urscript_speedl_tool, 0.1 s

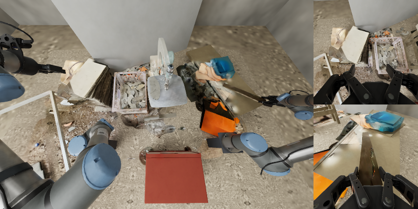R 1082 870 427, -50 67 55, 72 -4 70, 62. L -542 421 366, -4 86 51, 100 2 4, 87. Camera 1154, 1 92 39, 100 -1 0

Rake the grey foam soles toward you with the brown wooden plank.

speedl(in_tool([0.212, -0.007, -0.115, -0.03, 0.10, -0.08]), a=5) # right
rq_move(193) # right
speedl(in_tool([0.000, 0.000, 0.000, 0.00, 0.00, 0.00]), a=5) # left
rq_move(0) # left
